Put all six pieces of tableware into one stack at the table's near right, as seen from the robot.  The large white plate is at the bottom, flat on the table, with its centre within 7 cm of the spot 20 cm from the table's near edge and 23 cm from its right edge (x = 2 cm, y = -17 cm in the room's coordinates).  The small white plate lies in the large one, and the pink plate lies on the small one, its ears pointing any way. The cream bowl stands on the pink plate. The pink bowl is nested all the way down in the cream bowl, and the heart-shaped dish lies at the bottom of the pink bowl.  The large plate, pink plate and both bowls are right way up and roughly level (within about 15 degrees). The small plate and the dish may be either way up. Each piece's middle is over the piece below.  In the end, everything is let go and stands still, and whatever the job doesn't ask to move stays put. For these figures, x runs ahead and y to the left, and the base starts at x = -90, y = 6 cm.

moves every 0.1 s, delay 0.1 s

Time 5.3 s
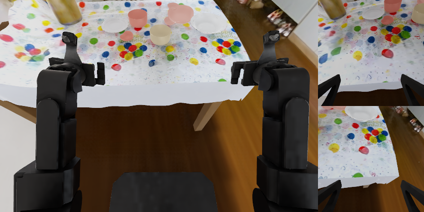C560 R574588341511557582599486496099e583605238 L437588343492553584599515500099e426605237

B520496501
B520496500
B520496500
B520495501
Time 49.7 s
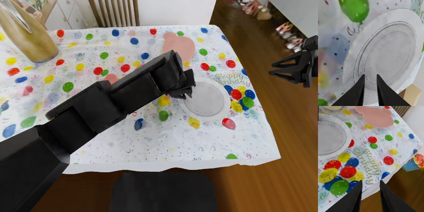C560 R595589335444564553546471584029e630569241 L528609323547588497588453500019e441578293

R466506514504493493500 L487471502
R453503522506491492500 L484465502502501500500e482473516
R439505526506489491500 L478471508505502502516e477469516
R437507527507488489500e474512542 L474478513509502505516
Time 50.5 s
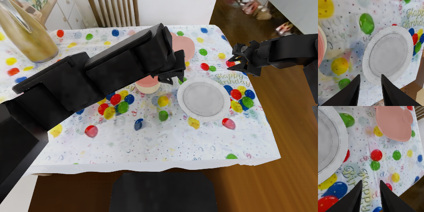C560 R561598353457575550511449585029e615574266 L514594330540591508591461489034e428560301

R437507527505489490500 L439489532517503512500e453459499
R442510527505490489500e466490544 L435489533518504514500
R452513523503492491500e470489536 L439493529516504513500
R461514520502494493500 L444495526514504511500
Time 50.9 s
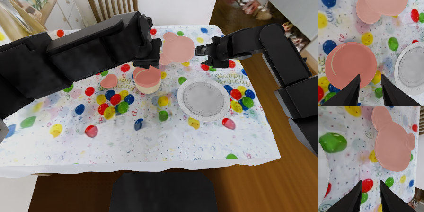C560 R540601364462578550490443581029e603572280 L491589345525592530595482475034e414548300

R476515516500498497500 L456501520511502508500
R484515510 L464507516508501507500
R494508507 L481517505502500504500
R495502504 L488521501
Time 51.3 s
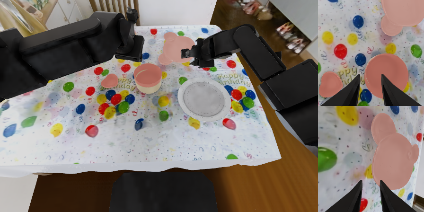C560 R535607368464579549488444582029e598571286 L480589352519589542595494470034e406544297

R494497503 L494517498
R494497503 L495514495
R494497503 L495511494
R494497503 L496510495
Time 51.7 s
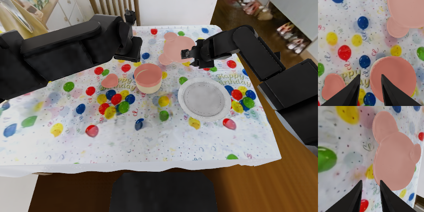C560 R535607368464579549488444582029e598571286 L479591353518589542595494471034e406544297

R494497503 L496510494
R494497503 L496510494
R494498502 L496510495
R497499500 L497510494
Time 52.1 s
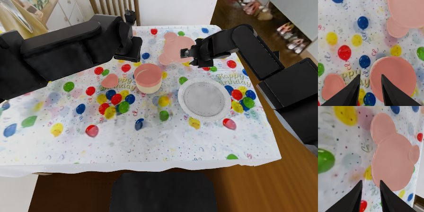C560 R534606369463579550488443581029e597571287 L479591353518589542595494470034e406544297

L496510494
L496510494
L496510494
L496510494
L497507496
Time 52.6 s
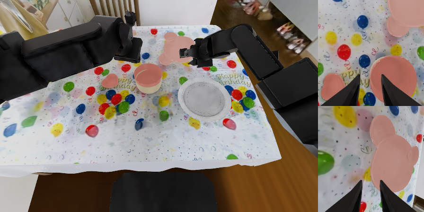C560 R534606369463579550488443581029e597571287 L479592352518589541595494471034e405545297

L497502498
L497501499
L497501500
L497501499
L497501499
L497501499
L497501499
L497501500
L498501500
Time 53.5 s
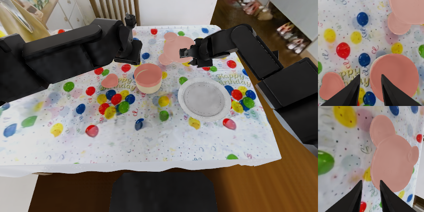C560 R534606369463579550488443581029e597571287 L479593352518589541595494471034e405545296

hold
hold
R497507504
R494513509500500501500
R492519510
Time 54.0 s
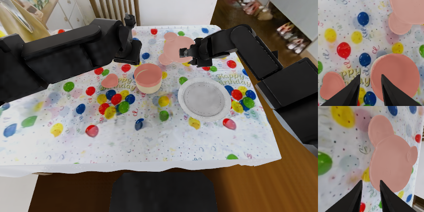C560 R533608370462578550489442581029e596571288 L479593352518589541595494471034e405545296

R492519510
R494514510
R495512509
R498507506
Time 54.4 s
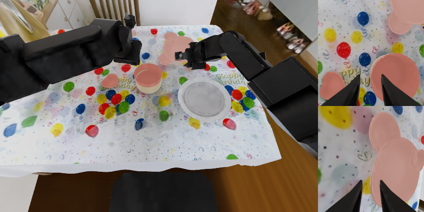C560 R530614374462578550489442581029e593570290 L478593352518589541595494471034e405545296

R500503502
hold
R501499502
R501499502
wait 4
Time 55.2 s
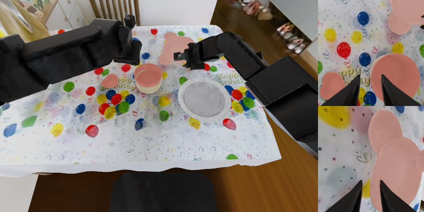C560 R529615374462578550488443581029e592570291 L478593352518590541595494471034e405545296

hold
hold
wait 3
R500500500501500501471
R500500500501500501471
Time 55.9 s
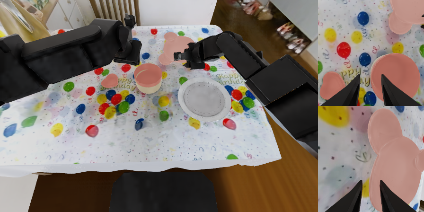C560 R529614375462578550489442581016e592570291 L478593352518590541595494471034e405545296

R501502498500500500485
R501502498
R501502498
R501502498
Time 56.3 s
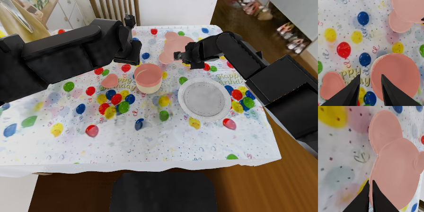C560 R529614375462578550489442581004e592570291 L478593352518590541595494471034e405545296

R501490498
R501479497
R500465494
R500453494502500503497
R505454480504500504497
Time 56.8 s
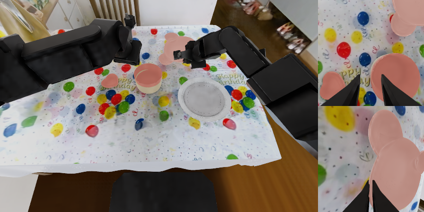C560 R529608370464581547486446583004e593571289 L478593352518590541595494471034e405545296

R514463466504501503497
R519482445503500502497
R520497434502500501497
R519495430503499502497
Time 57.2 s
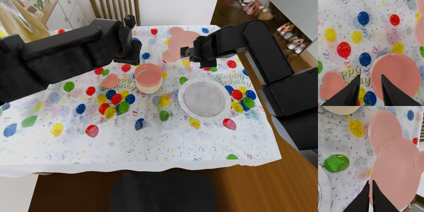C560 R534600352464580549488444582004e600577277 L478593352518590541595494471034e405545296

R520491432505499502497e539511445
R521490433505500501497e541503445
R523494429504499499497
R516495430503499500497
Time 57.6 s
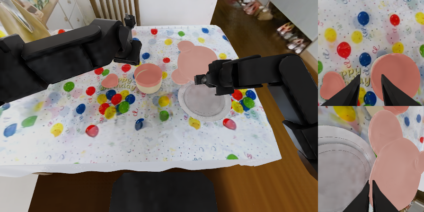C560 R542599326463577552489441580004e613582256 L478593352518590541595494471034e405545296

R516493432
R514496446503499501497
R512501458
R507508478
